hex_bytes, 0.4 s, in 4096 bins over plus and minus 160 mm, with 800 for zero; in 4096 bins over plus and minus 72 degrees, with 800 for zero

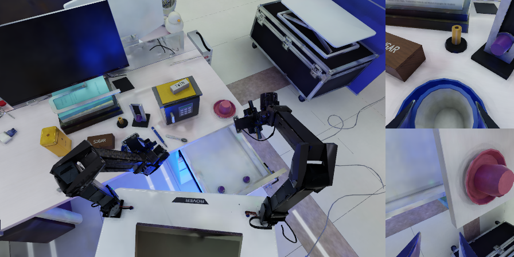R 265 781 487, -22 88 42, -25 -46 85, 37. L -247 823 383, -56 43 71, 79 1 62, 61. Camera 873, 2 87 50, 100 -2 0

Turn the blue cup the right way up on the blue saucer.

8008008008008008009608137FB7FB8088117FB749
